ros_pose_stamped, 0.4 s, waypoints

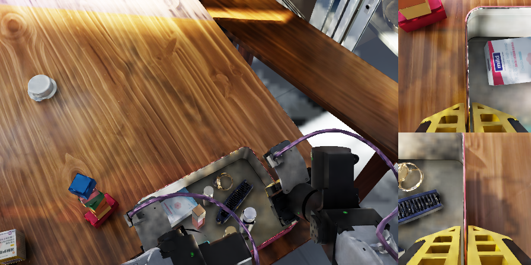R 322 -137 60, 49 37 -79, 59 -81 -1, 2. L 193 72 63, 43 33 -84, 59 -81 -2, 2. Camera 56 -16 802, 44 4 -90, 10 -100 0
right_pose: {position: {x: 0.3219, y: -0.1375, z: 0.0602}, orientation: {x: -0.900, y: -0.292, z: -0.305, w: 0.106}}
right_gripper: {position: 0.0021}
left_pose: {position: {x: 0.1931, y: 0.0719, z: 0.0632}, orientation: {x: -0.912, y: -0.296, z: -0.266, w: 0.097}}
left_gripper: {position: 0.0020}

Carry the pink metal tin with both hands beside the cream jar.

right_pose: {position: {x: 0.3241, y: -0.1372, z: 0.0749}, orientation: {x: -0.897, y: -0.294, z: -0.313, w: 0.105}}
right_gripper: {position: 0.0000}
left_pose: {position: {x: 0.1937, y: 0.0730, z: 0.0737}, orientation: {x: -0.911, y: -0.294, z: -0.272, w: 0.094}}
left_gripper: {position: 0.0000}
